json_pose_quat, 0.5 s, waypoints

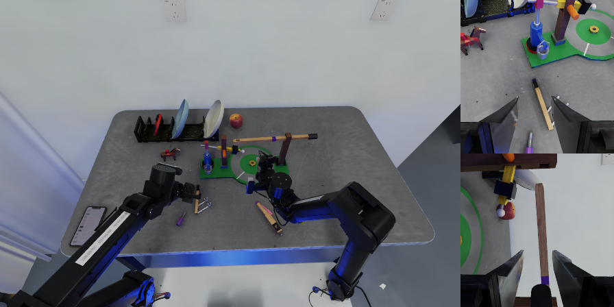R 421 -88 165, 97 22 -4, 5 -5 100, 33. L 299 186 165, 67 -22 -71, -31 -95 1, 37. Camera -106 49 832, 63 -3 -78, -4 -100 1
{"right": {"position": [0.421, -0.088, 0.165], "rotation": [0.416, 0.466, 0.551, 0.554], "gripper": 0.033}, "left": {"position": [0.299, 0.186, 0.165], "rotation": [0.066, 0.914, -0.140, 0.374], "gripper": 0.037}}

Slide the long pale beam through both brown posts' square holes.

{"right": {"position": [0.497, -0.064, 0.170], "rotation": [0.450, 0.430, 0.567, 0.540], "gripper": 0.032}, "left": {"rotation": [0.065, 0.914, -0.141, 0.374], "gripper": 0.038}}
